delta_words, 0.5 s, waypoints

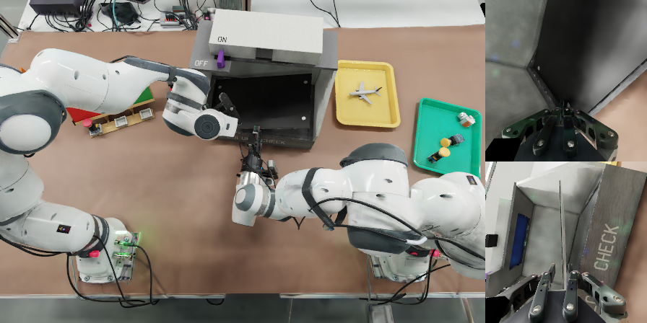R 44 920 461, 15 -2 99, 25 97 -2, 30. L -128 951 535, -6 82 56, 50 51 -70, 0. Camera 1042, -1 94 35, 100 1 0

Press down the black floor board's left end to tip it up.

R left 4 down 6 away 24 ccw 2 open 1 L left 2 down 12 near 5 tipnear 2
